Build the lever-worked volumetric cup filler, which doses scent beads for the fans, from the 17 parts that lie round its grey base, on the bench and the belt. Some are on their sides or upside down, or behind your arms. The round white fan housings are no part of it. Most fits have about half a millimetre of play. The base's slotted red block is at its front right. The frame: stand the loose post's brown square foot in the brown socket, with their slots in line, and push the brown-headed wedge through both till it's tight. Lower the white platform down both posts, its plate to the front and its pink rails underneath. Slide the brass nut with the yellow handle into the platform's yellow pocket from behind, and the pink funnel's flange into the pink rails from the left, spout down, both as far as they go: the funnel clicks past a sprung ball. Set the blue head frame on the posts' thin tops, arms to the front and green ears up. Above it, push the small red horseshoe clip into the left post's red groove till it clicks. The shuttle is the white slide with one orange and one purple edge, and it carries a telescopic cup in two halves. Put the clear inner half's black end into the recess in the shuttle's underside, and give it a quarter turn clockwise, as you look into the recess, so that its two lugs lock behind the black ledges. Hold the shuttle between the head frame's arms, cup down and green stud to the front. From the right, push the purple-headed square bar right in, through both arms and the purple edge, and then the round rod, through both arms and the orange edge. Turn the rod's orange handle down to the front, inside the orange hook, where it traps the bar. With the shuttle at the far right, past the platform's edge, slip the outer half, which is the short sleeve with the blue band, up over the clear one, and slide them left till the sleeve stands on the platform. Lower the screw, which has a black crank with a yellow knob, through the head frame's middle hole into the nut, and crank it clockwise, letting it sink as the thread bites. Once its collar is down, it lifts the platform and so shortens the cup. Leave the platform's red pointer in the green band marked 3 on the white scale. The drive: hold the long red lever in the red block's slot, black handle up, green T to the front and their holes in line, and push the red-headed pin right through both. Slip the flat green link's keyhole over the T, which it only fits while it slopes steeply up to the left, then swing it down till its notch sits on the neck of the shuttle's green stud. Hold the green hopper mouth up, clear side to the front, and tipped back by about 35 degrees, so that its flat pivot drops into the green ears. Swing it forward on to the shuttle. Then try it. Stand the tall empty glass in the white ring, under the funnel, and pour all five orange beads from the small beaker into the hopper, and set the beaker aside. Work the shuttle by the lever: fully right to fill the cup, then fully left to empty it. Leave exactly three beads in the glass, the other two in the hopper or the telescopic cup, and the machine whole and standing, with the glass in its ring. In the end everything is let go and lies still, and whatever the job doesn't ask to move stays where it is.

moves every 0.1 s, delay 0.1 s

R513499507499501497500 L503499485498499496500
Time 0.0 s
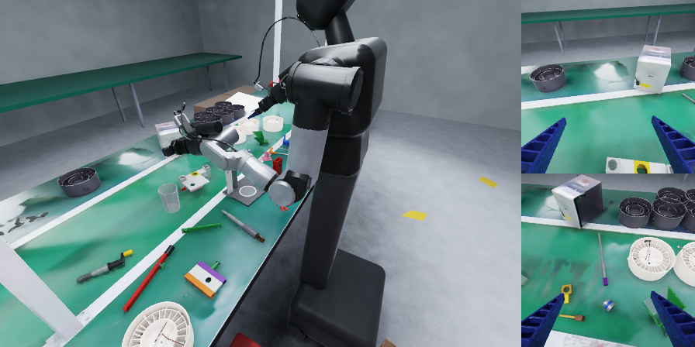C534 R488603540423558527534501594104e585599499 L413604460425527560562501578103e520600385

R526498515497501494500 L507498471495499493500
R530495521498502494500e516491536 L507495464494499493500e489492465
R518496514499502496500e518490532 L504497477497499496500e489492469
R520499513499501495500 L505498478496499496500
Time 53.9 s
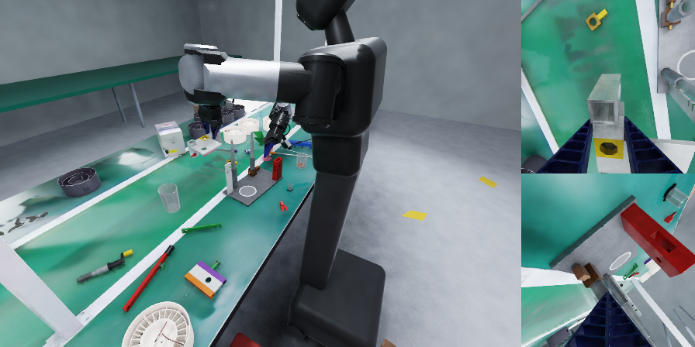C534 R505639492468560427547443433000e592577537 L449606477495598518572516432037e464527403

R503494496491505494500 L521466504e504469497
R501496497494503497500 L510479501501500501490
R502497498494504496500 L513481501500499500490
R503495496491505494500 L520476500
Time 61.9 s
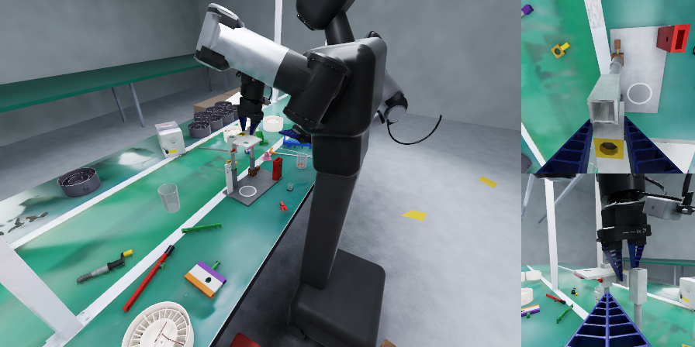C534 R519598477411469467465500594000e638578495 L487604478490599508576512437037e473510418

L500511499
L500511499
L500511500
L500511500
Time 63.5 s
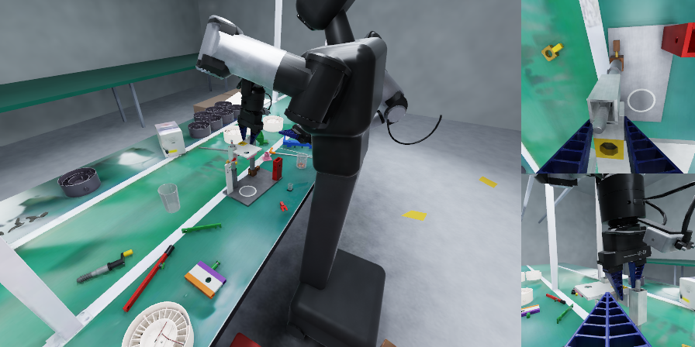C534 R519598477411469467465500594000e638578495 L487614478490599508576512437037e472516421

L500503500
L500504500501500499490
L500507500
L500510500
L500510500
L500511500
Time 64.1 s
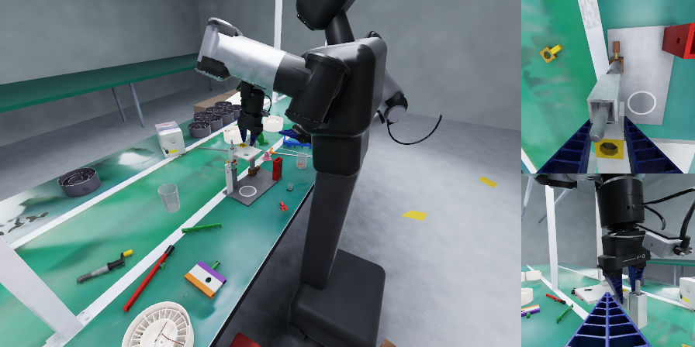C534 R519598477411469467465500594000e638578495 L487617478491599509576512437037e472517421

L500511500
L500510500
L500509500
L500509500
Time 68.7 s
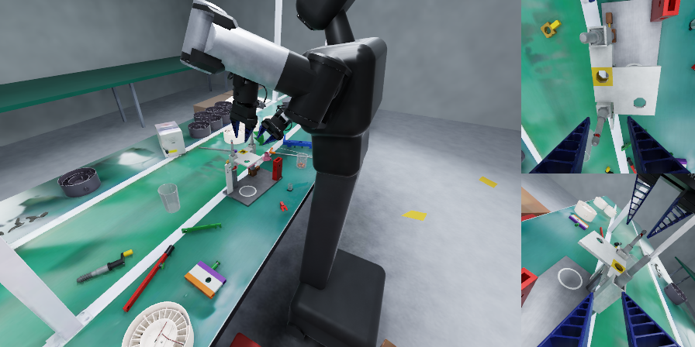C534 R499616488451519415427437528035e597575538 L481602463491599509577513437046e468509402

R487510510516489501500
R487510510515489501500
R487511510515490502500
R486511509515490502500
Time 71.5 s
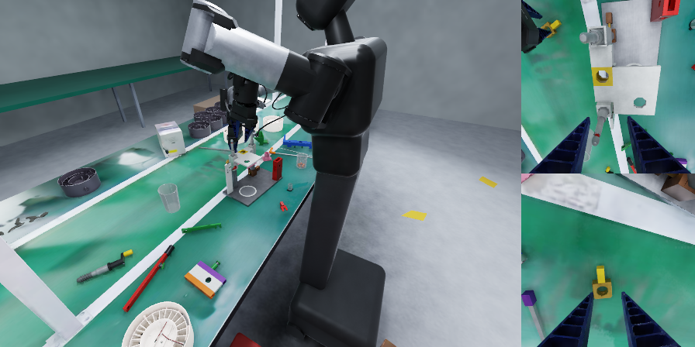C534 R467646512500600494478495403035e534556522 L481602463491599509576513437046e468509402

R498505502
R497505503503499500500
R497505503503498500500
R498504502502498501500
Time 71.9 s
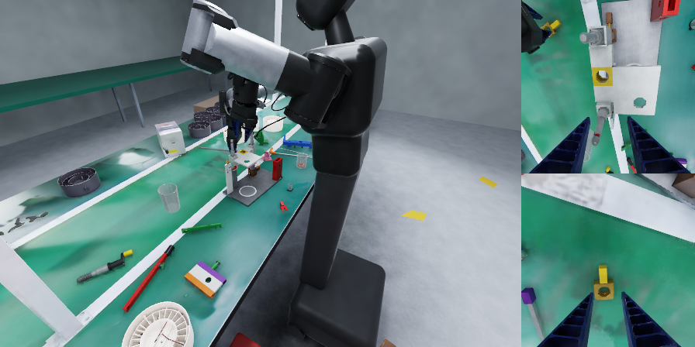C534 R466648512500600498480498402035e533556520 L481602463491599509576513437046e468509402

R499501503
R500500502
R500500503
R500500503
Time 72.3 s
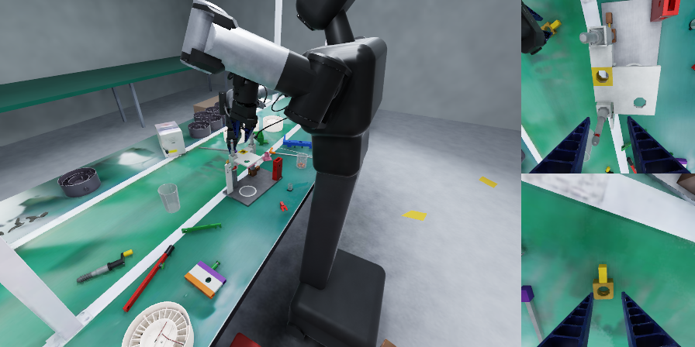C534 R465649512499600499482499402035e532557519 L481602463491599509576513437046e468509402

hold
hold
R502509503501500500500
R504516503502500501500
R506518502
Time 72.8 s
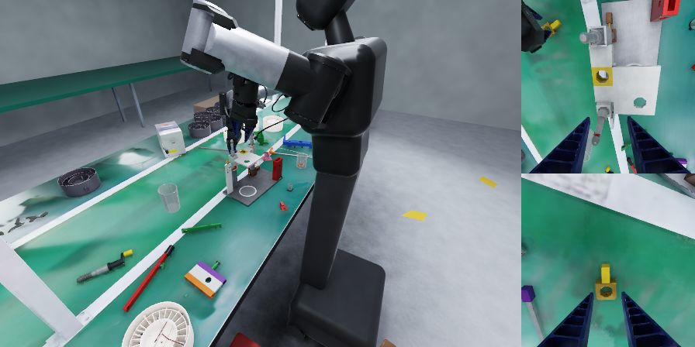C534 R466651513498600500481500402035e533557519 L481602463491599509576513437046e468509402

R504510501
R502508501
R500509500
R501509500
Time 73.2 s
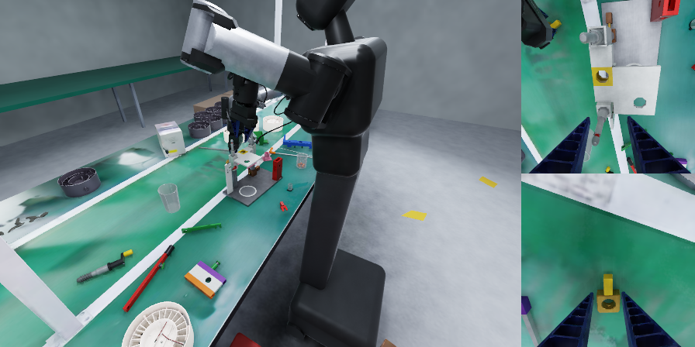C534 R467656514498600501482501402035e533560518 L481602463491599509576513437046e468509402

R501507501
R501507501
R501506500
R501506500
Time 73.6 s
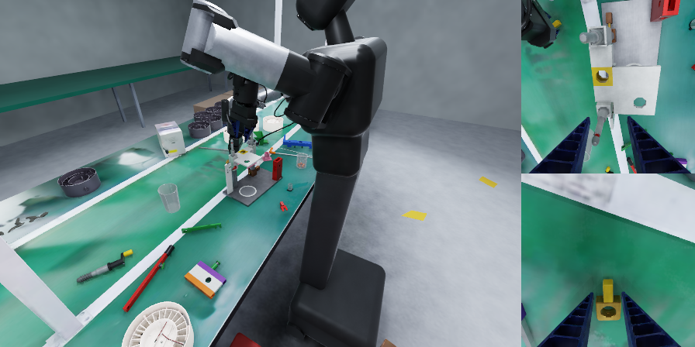C534 R467658514498600501482501402035e533561516 L481602463491599509576513437046e468509402

R500506501
R501505501
R501502500500501500465
R501501499500501500465
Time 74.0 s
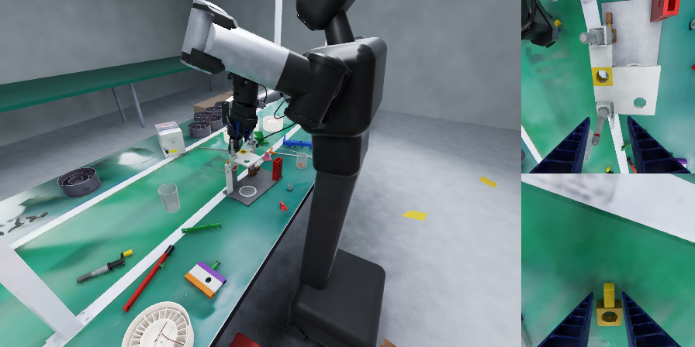C534 R467660514498600501481501402021e532562515 L481602463491599509576513437046e468509402

R500500500500500500480
R500500501500500500489
R500500501500500500489
R501500501500500500489
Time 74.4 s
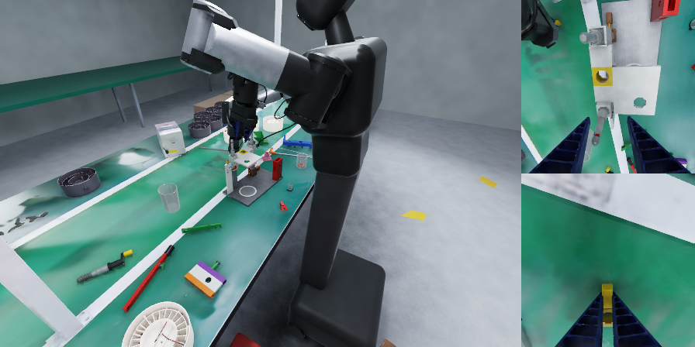C534 R467660514498600501481501402012e532562515 L481602463491599509576513437046e468509402

hold
hold
hold
hold
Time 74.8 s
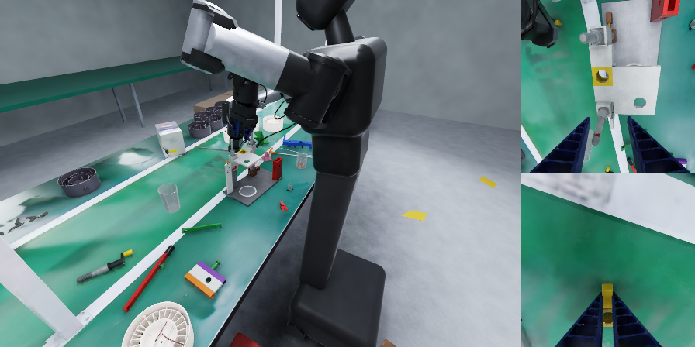C534 R467660514498600501481500402012e533561516 L481602463491599509576513437046e468508399

R499486499 L495486499505499495500
R498472497500498500490 L490471498510499489500
R494462493500495501490 L487471498513497487500
R493460488500494501490 L487477498513497487500
R492462486500493501490 L488486497511498488500
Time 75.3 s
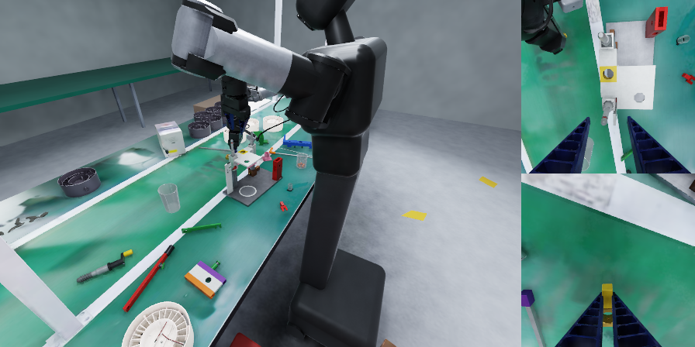C534 R467649512499600501485501401012e533557521 L478592462506597523579509439046e468508386

R492464485499493501490 L488492498510497490500
R493468487499493500490 L490496498508497491500
R493469486500492500490 L491499498507498491500
R493468483500492501490e495491497 L491501498508498491500
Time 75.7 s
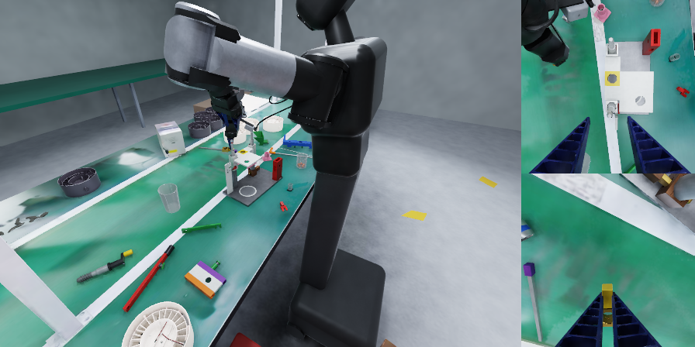C534 R464636507499600501495501400012e532550522 L474588461520591536581505441046e468512374

R492467481499491501490e495491496 L490502498508497491500
R495481487499475500490 L488506497510497489500
R497493495500458500490 L486510497512497487500
R499499501501456500490 L483517495512496486500
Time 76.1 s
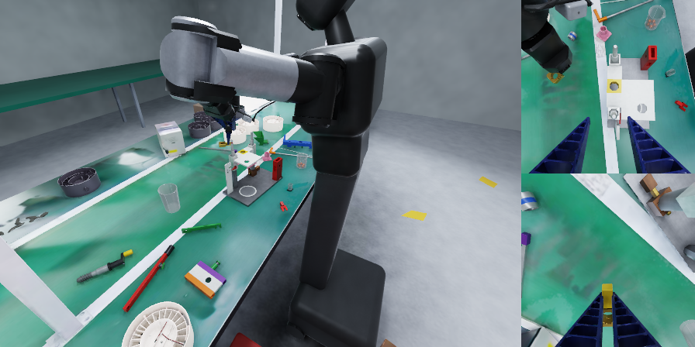C534 R463626502499600500535501406012e530547521 L470589460535579551582500443046e469519367

R498499500501456501490 L483520495512497486500
R499499499501455500490 L484526495511497486500
R499499499501456500490 L485530495510496486500
R499499499501459500490e495503490 L486534494509496487500
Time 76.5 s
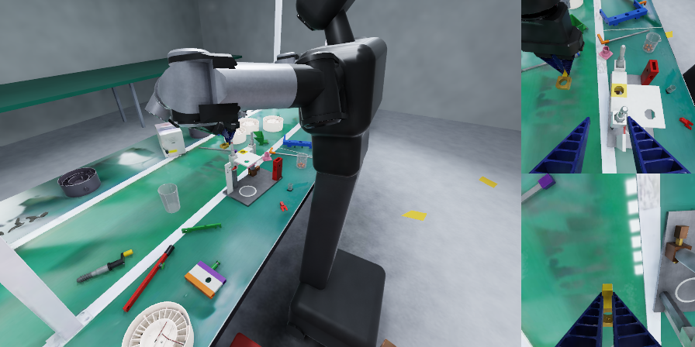C534 R462626502498600500583502444012e529546519 L465597459546562563583495444046e468529365

R499500500501462500490e495503489 L487536495509497489500
R499500497499474500490 L490528496506498492500
R499499499500476500490 L491528496505498493500
R499499498501470500490 L490531498507498493500
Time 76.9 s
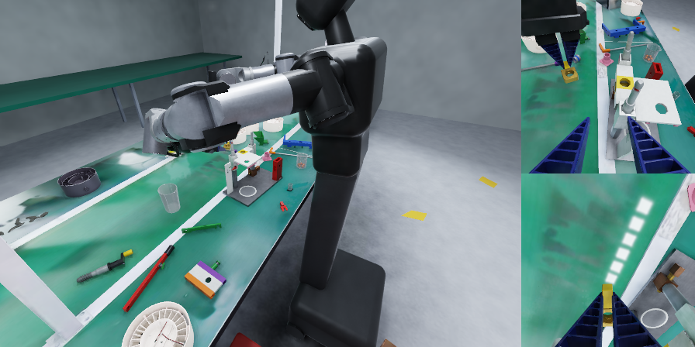C534 R462626502497600500600503498012e527546516 L461610458554545571583490445046e468546371

R500499498501471500490 L491534496505497492500
R500499499500466500490 L493519497502497496500
R500499500501458499490 L496507498
R498492486501468499490
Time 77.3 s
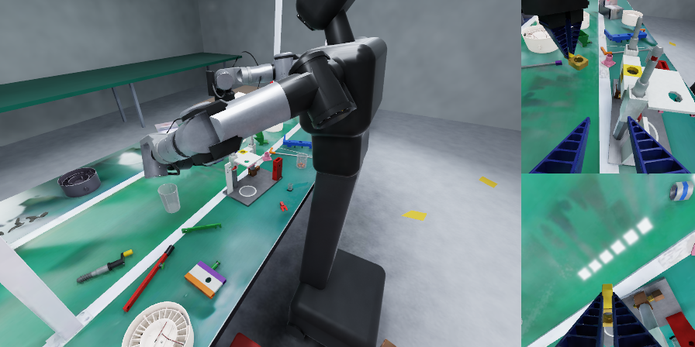C534 R462626502497600500590502544012e525545512 L459618457555538574583487446046e469555377

R496484474501481499490
R496488481500490500490
R499494483500491500490
R501496481501489500490
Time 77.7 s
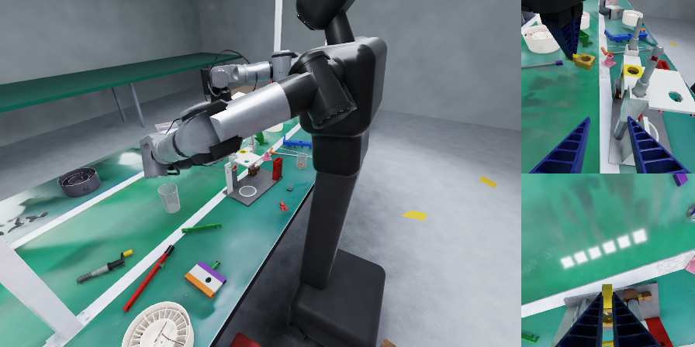C534 R461622495498600501575501567012e522542506 L459618457555538574583487446046e469555377

R500496482500491500490
R502500487500494500490
R504503488501495499490
R505503487501494499490
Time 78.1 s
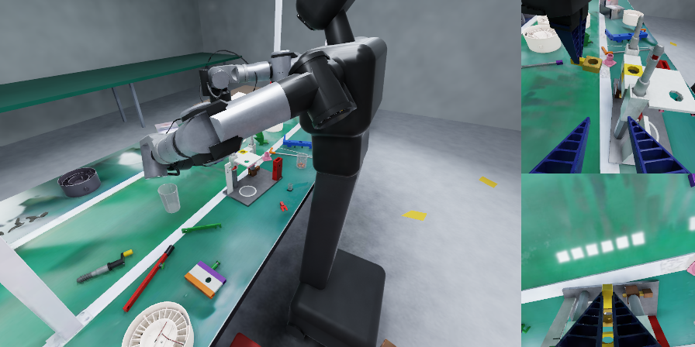C534 R462622489498600501567500575012e521542504 L459618457554538575583487446046e469555377

R503502491500496500490
R503502494
R504502496
R504502495500498500490 Le498496504
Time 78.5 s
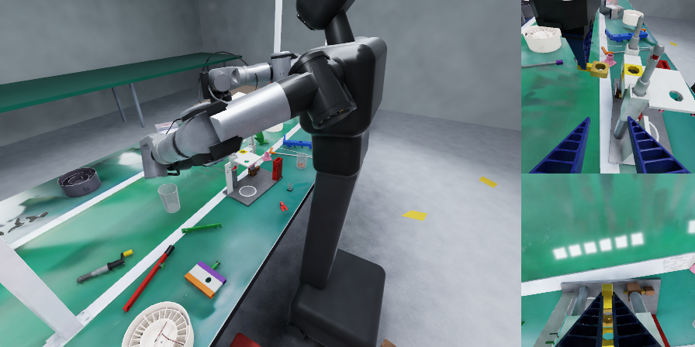C534 R463623485499600501563500577012e522543504 L459618457554538575583487446046e469555377

R504502495 Le498496504
R504502496
R504502496500499500490
R503502497
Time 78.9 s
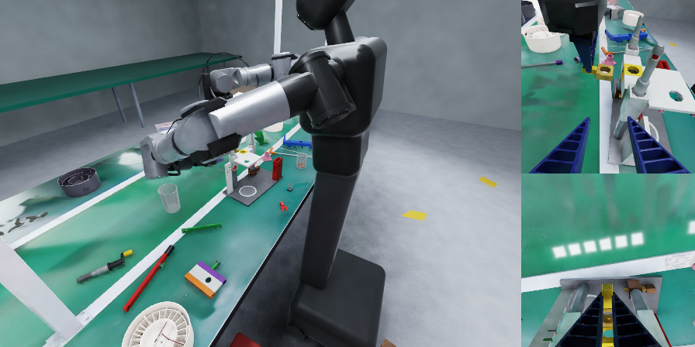C534 R465623483499600501562500579012e522544506 L459618457554538575583487446046e468554377

R501501498e499495500
Re499495500
R499498502
hold
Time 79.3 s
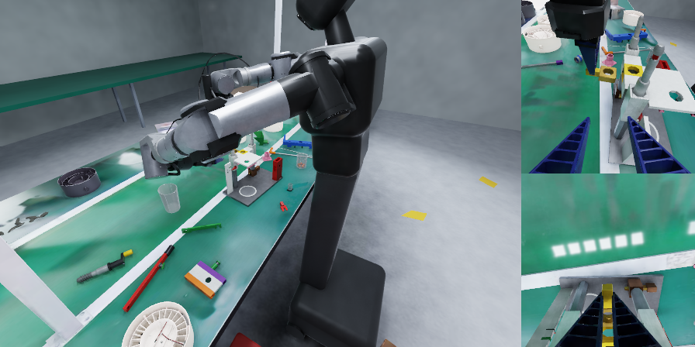C534 R466624482499600501561500579012e522543506 L459618457554538575583487446046e468554377

hold
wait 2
R502499498
R504500497499499499490
R505501497
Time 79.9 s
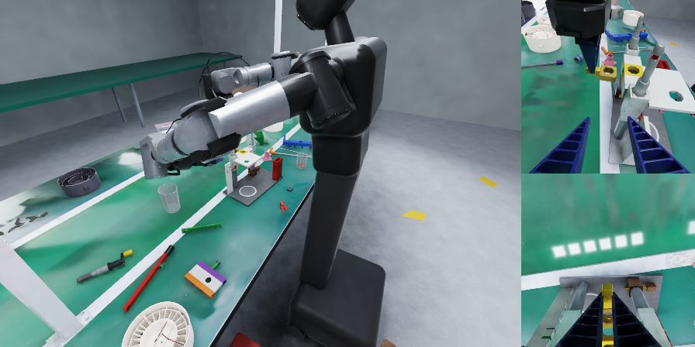C534 R466623482499600501561500579012e522543507 L459618457554538575583487446046e468554377

R505501496498500499490
R505500496
R504500497
R503500497
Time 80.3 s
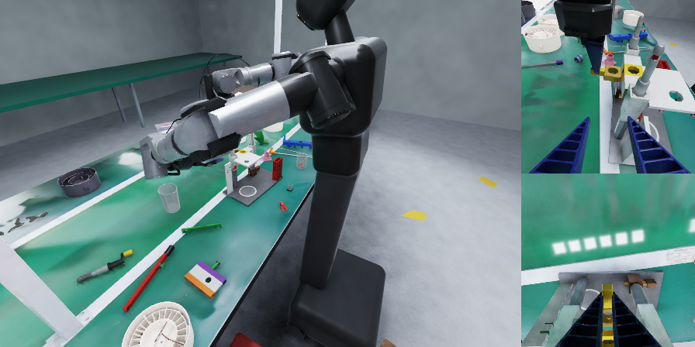C534 R468624481500600500561501579012e523544508 L459618457554538575583487446046e468554377

R504500497
R505501497
R505501496
R504501497
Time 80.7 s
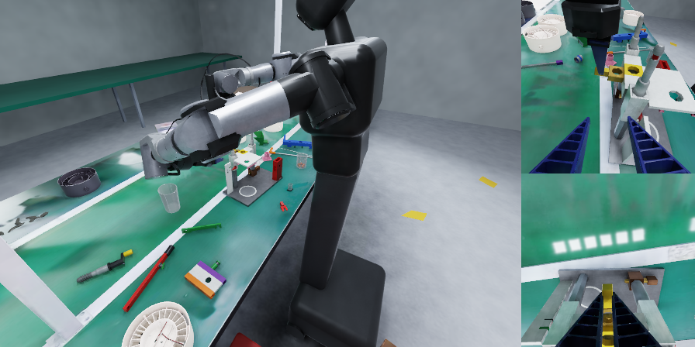C534 R469623480500600499561501579012e523544509 L459618457554538575583487446046e468554377

R505501497
R505501497
R505501497
R505501497e501495505
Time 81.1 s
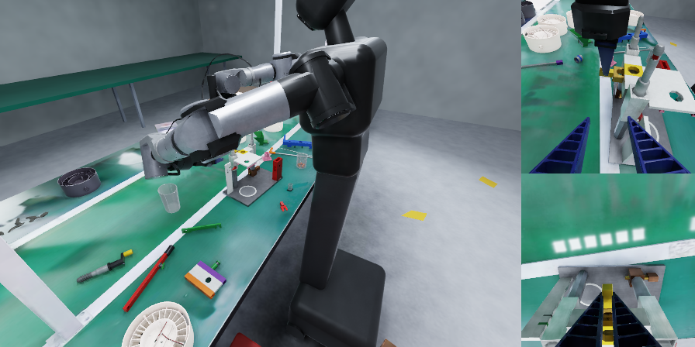C534 R471623478500600499561501579012e524544511 L459618457554538575583487446046e468554377

R506501496e501495505
R505500497
R505500496
R505500497
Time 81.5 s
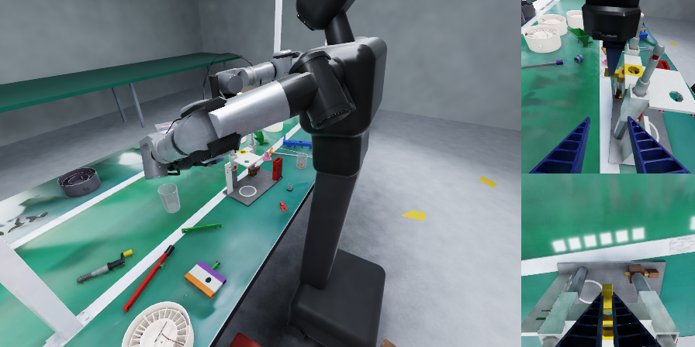C534 R473623477500600499561501579012e524543512 L459618457554538575583487446046e468554377

R504500497
R503500498
R503500498
R504500497
